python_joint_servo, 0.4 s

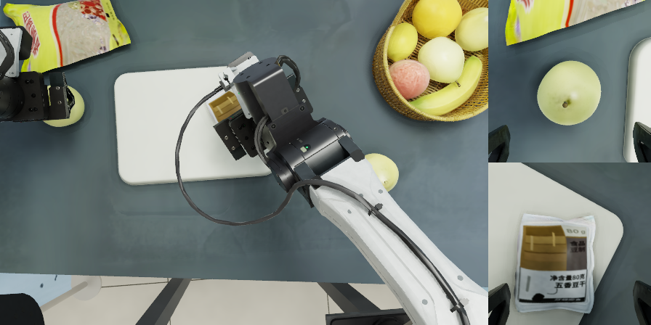R joints 28 108 79 -32 2 -3, 412 -16 95, 44 20 -87, 49 -87 5, 97. L joints 14 122 109 -67 3 13, 444 330 115, 19 0 -98, 0 -100 1, 98. Camera 270 20 703, 9 -2 -100, -7 -100 2
right.servo_j([0.492, 1.886, 1.379, -0.553, 0.034, -0.048])
right.gripper.move(0.097)
left.servo_j([0.241, 2.126, 1.902, -1.162, 0.051, 0.231])
left.gripper.move(0.098)

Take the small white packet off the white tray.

right.servo_j([0.514, 1.912, 1.348, -0.490, 0.009, 0.027])
right.gripper.move(0.098)
